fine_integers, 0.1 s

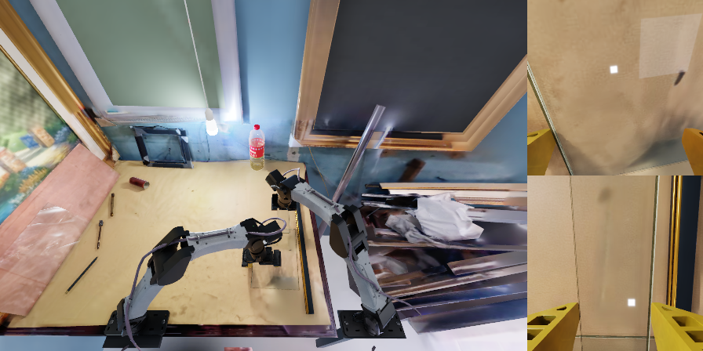R 432 -117 77, 30 -2 -95, -1 -100 2, 52. L 194 -28 22, -11 -18 -98, -5 -98 19, 94. Camera -108 -27 888, 67 0 -74, 0 -100 0
43213,-11712,7714,30839,-65,4793,5163,19360,-2815,2172,29489,-833,-1541,9400

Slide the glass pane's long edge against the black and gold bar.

43214,-11708,7698,30843,-49,4796,4714,18934,-3278,975,29741,-250,-1640,9400
